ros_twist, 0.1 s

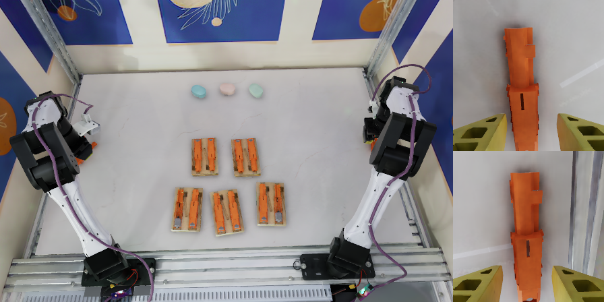R 394 -512 31, -4 -14 -99, -13 -98 14, 36. L 381 485 29, -2 -2 -100, -56 -83 3, 35. Camera -178 -4 954, 51 0 -86, -3 -100 -2

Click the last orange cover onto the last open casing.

right_twist: {linear: {x: 0.005, y: 0.003, z: -0.005}, angular: {x: 0.00, y: 0.00, z: 0.00}}
right_gripper: {position: 0.036}
left_twist: {linear: {x: -0.001, y: -0.005, z: -0.005}, angular: {x: -0.05, y: 0.04, z: -0.01}}
left_gripper: {position: 0.036}
